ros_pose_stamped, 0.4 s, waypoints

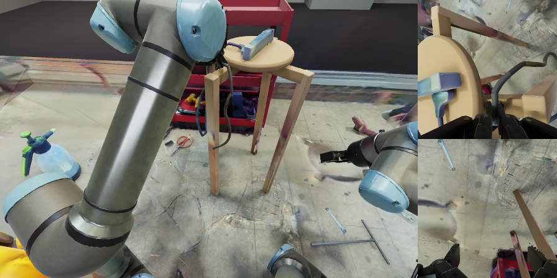R 377 -335 415, 49 2 -87, -5 100 0, 88. L 499 64 705, 38 -43 -82, -54 61 -58, 9. Camera -41 71 948, 69 4 -72, 4 -100 -2
right_pose: {position: {x: 0.3765, y: -0.3347, z: 0.4155}, orientation: {x: -0.024, y: 0.967, z: 0.005, w: 0.254}}
right_gripper: {position: 0.0876}
left_pose: {position: {x: 0.4985, y: 0.0635, z: 0.7054}, orientation: {x: -0.337, y: 0.891, z: -0.283, w: 0.108}}
left_gripper: {position: 0.0088}

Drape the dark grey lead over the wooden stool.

left_pose: {position: {x: 0.4977, y: 0.0641, z: 0.7059}, orientation: {x: -0.338, y: 0.890, z: -0.287, w: 0.107}}
left_gripper: {position: 0.0305}
